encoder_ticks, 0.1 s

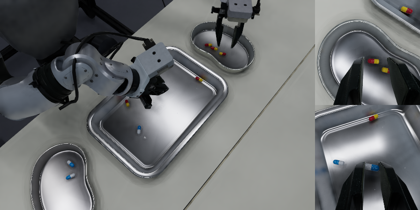R joints -57 -16 36 -5 24 73 27, 299 61 48, 26 65 -71, 92 -38 -1, 17. L joints -56 64 -43 46 -27 13 -72, 341 253 45, 31 -51 -80, -84 -54 2, 29. Camera 483 -172 549, -29 33 -90, 77 64 -1
1400,1861,2461,1996,2323,2883,2352,17,1408,2776,1559,2568,1746,2191,1231,29

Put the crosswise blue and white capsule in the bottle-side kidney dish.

1431,1793,2442,1941,2335,2881,2374,10,1420,2789,1555,2468,1738,2221,1233,29
